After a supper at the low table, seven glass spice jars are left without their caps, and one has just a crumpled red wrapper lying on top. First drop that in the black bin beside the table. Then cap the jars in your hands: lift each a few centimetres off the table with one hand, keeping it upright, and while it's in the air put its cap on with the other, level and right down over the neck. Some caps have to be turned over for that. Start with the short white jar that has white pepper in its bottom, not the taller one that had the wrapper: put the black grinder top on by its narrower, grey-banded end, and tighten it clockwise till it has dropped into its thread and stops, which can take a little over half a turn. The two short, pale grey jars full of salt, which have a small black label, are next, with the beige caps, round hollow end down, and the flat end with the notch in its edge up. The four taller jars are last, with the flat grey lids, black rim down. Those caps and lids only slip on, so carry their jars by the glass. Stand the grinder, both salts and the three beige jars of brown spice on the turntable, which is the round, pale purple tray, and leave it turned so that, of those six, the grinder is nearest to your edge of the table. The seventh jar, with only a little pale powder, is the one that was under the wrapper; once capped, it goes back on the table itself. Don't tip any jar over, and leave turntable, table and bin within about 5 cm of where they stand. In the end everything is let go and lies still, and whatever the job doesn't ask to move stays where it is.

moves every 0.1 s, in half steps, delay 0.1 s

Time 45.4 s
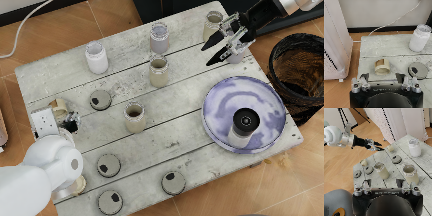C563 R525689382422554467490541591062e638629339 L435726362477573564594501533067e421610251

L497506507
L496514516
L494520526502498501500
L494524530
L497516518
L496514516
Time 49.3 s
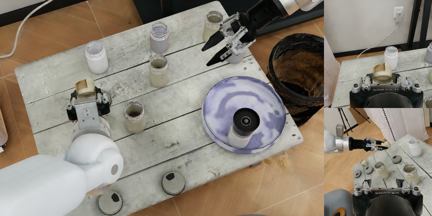C563 R525689382422554467490541591062e638629339 L457711375478556580597506522046e425612260

L572462503516512509490
L561470503516512509490e507518514
L554482500514512508490e506526513
L554486500516512509490
L558486502520514510490
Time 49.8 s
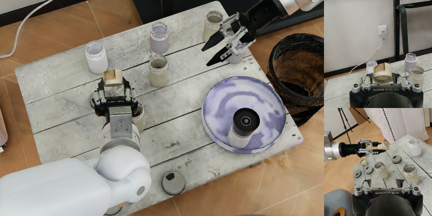C563 R525689382422554467490541591062e638629339 L475700377484539591599513512046e428615266

L558496500520516510490
L556504499523518513490
L554506500524518514490e516554519
L554510500524518514490e513564512
L551510501524516514490
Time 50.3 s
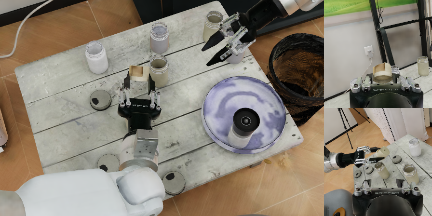C563 R525689382422554467490541591062e638629339 L489697378496519598597522500046e433622272

L552508504526518515490
L553508502526518515490e517564505
L549510502524516514490e511572494
L544510503523514512490
L524506505514508508490
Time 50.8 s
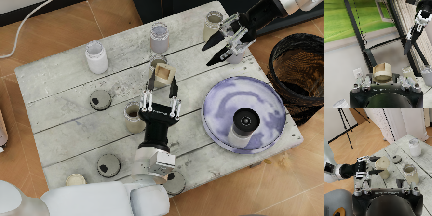C563 R525689382422554467490541591062e638629339 L505697379513493599592537491046e437638274

L522504505512508507490e504538491
L527500502516510509490e502544484
L514508502510506506490
L512504503509504506490
L518498503509506504490
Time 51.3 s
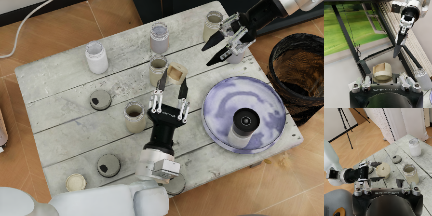C563 R525689382422554467490541591062e638629339 L511697379520484597589544489046e439646273

L517502500507506503490e502530486
L513502501507506503490e497530481
L506502502507502503490
L506500502506502502490
L510500502506504502490
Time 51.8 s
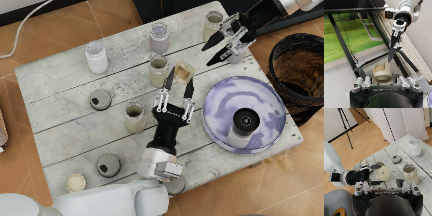C563 R525689382422554467490541591062e638629339 L515697380525479594587548487046e440651272

L513500501507504503490e502520490
L506502500e500518489
L497504501
L495500502
hold
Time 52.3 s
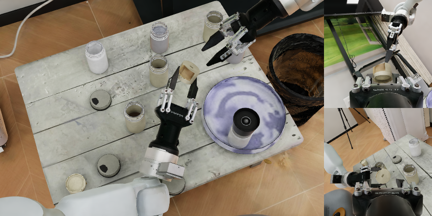C563 R525689382422554467490541591062e638629339 L517697380528476593586549487046e441653272

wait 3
R493508495
R487516490503500499500
R476526484505500498500
R468526478
R477516482502500501500
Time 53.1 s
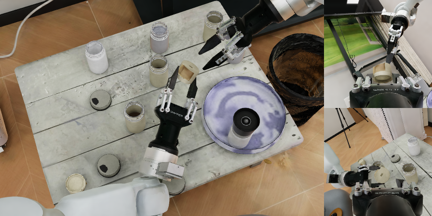C563 R522693380423556469492539592062e638630339 L517697380527476593586549487046e441653272

R477512487
R478512491e489494506
R480510490e488490508
R485512490
R486510492
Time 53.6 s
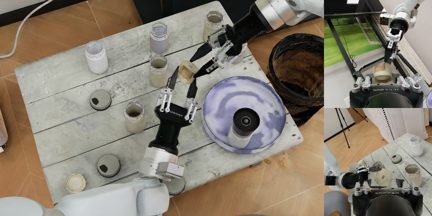C563 R519696378422555470492539592062e637630339 L517697380527476593586549487046e441653272

R484508491
R486510492
R486510492
R488508493
R490506494
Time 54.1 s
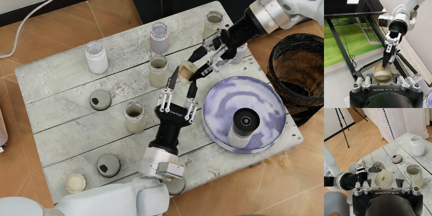C563 R516698377422555470492539592062e635630340 L517697380527476593586549487046e441653272

R488506493e491490505
R490504494e491490505
R495504496
hold
hold
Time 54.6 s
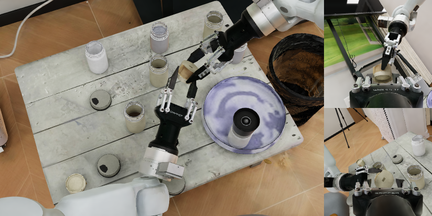C563 R514699376422555470491539592062e634629340 L517697380527476593586549487046e441653272

hold
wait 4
R501500498501500498460
R501500498501500498460
R501500498500500500460
R501500498500500500460
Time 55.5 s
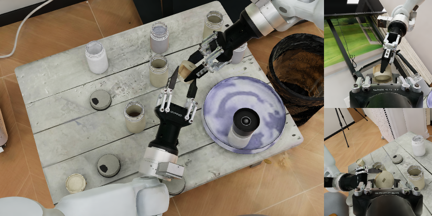C563 R514699376423556470492538592046e634629341 L517697380527476593586549487046e441653272

R501500498500500500460
R500500500500500500460
hold
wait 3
L500500500500500500518
L500500500500500500518
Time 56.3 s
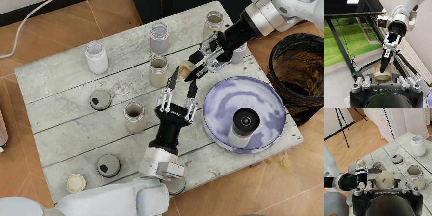C563 R514699376423556470492538592046e634629341 L517697380527476593586549487046e441653271

L496502488500500500516
L493506475500500500505
L490514461e478514463
L490518451e474520453
L485512464493500497500
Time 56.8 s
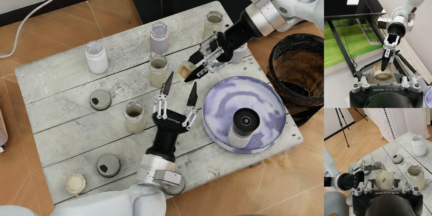C563 R514699376423556470491538592046e634629341 L515698375528476593586550488062e439654268

Re497486503 L486504481489498495500
R520484510505498498490e506474500 L490496515481496494500
R542472524511496494490 L492498540471494492500
R550468531518496492490 L494486552471492492500e485468500
R553480530524496488490 L494484552471492491500e487472499
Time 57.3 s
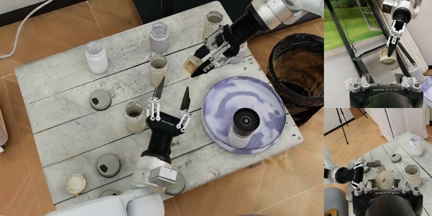C563 R520695380425561472491531595046e636624340 L510702378521495598589542483062e434649264

R550494527522494487490 L492488553470492488500
R550502527522494489490 L491484555471494491500
R550510525519494490490 L493484555471494492500
R550510527519496490490 L493484553471494491500
R545508523516496492490 L497484555473494491500e504480517
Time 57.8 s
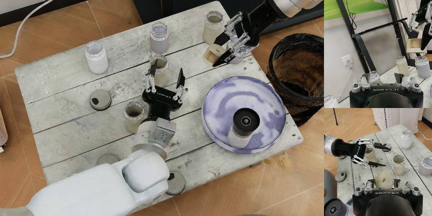C563 R533696387434573482488513598046e641619337 L506703391514523596594528479062e433642267

R539506520516496493490 L492486557473492493500e510484519
R533506515513498494490 L489492558471492491500
R527506513510498496490 L491492559473492491500
R522504509508498497490 L487500558473492493500
R520504508505498498490 L490504556473492491500
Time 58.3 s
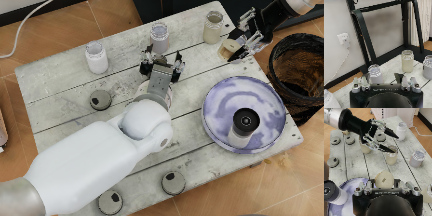C563 R541698391438578489486503599046e645617335 L504706403511549587597515480062e436637273

R517502507505498498490 L486510555475492492500
R513502505505498498490 L486514550476492495500
R507500503 L491508533488496497500e522506520
L493504527490496498500e519508516
L495518522484496496500
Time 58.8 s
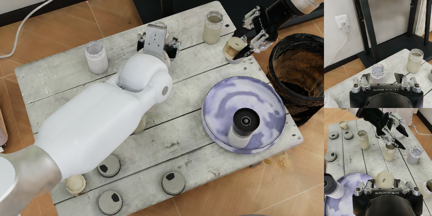C563 R543698393439579491485500599046e646616335 L501709412509562578598508483062e442635280

L500508522491498496500
L494504519494498498500
L496510516493498497500
L500506515493498497500
L498504514494498500500
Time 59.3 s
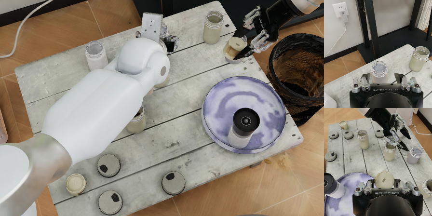C563 R543699393439579491485500599046e646616335 L500713416509569572599503484062e447636284

L500504515494498500500e518482518
L502502512e515480517
L497502512496500500500
L498506510494498498500
L501502509
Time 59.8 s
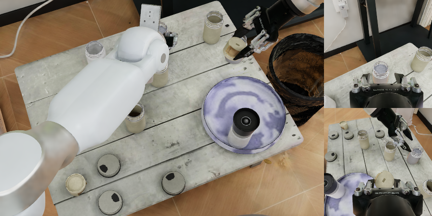C563 R543698392439579491485500599046e646616335 L499715419509573568599501486062e450633287

L503498503
L504500500
L504500500
L504500500
L504500500
L504500500
L504500500
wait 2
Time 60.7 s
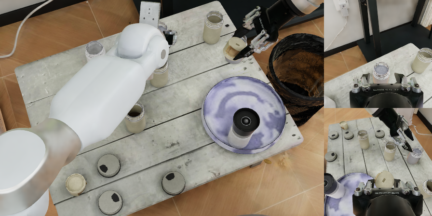C563 R543698392439579491485500599046e646616335 L499715419509573568599500487062e452633288

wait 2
L500510504500500500510
L499522508500500500510
L497538514499500502508
L493548517
L495532513
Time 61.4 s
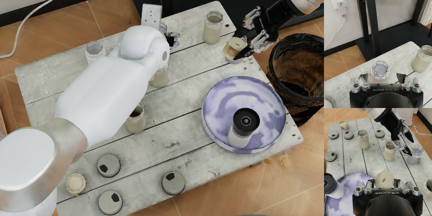C563 R543698392439579491485500599046e646616335 L500719421509573568599501486072e454635290

L493526512
L495524517
L495522511
L494518510
L495514513
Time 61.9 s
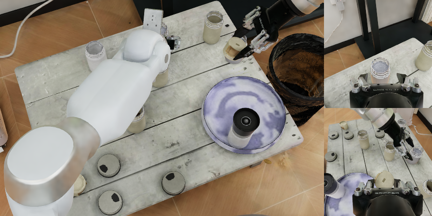C563 R543698392439579491485500599046e646616335 L501726424509573567599501486072e459639292

L497514512
L496514509
L494512510
L494510509
L494508509
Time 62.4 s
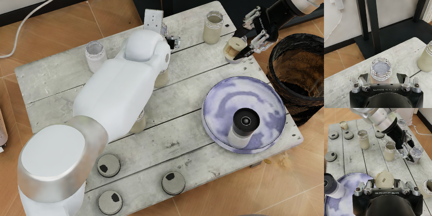C563 R543698392439579491485500599046e646616335 L501729426509573567599501486072e463640293

L496508509
L497506507
L494504504
L495500502
L496500500
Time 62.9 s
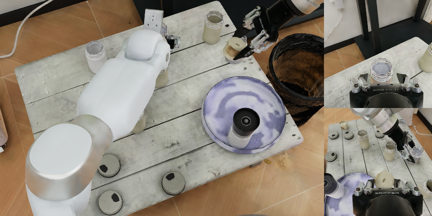C563 R543698392439579491485500599046e646616335 L501730427509573567599501486072e465641294

hold
L496500500
L496500500
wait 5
L499500502500500500460
L499500502500500500460
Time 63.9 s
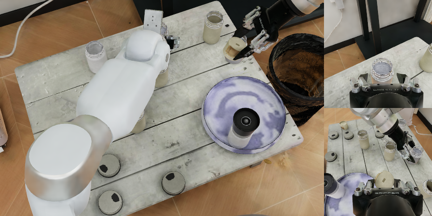C563 R543698392439579491485500599046e646616335 L500730427509573568599501486068e465641294

L500498500500500500460
L502498501500500500460
L502486501500500500460
L502472501501500498460
L514444486503504499490
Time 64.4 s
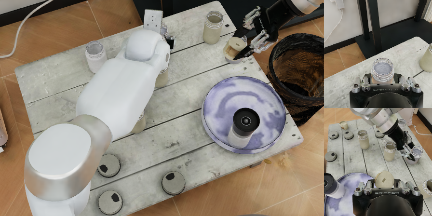C563 R543698392439579491485500599046e646616335 L500730427509574567599501486054e463640293

L524422473502508501490
L547420452500516500490
L563422439503520499490
L557452445503526499490
L546478456501530498490
